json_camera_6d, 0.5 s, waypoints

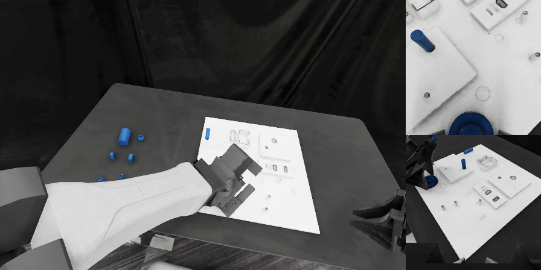R 367 202 414, -58 -12 80, 74 -50 46, 30. L 50 186 526, 33 29 90, 65 62 -43, 74. Camera 548, 5 -61 -79
{"right": {"position": [0.367, 0.202, 0.414], "rotation": [-0.345, -0.861, -0.375, 0.736, -0.496, 0.461], "gripper": 0.030}, "left": {"position": [0.050, 0.186, 0.526], "rotation": [0.681, -0.732, -0.016, 0.655, 0.618, -0.434], "gripper": 0.074}}

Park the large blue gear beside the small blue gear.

{"right": {"position": [0.367, 0.201, 0.414], "rotation": [-0.346, -0.860, -0.375, 0.736, -0.497, 0.460], "gripper": 0.030}, "left": {"position": [0.050, 0.185, 0.526], "rotation": [0.682, -0.731, -0.013, 0.655, 0.618, -0.434], "gripper": 0.033}}
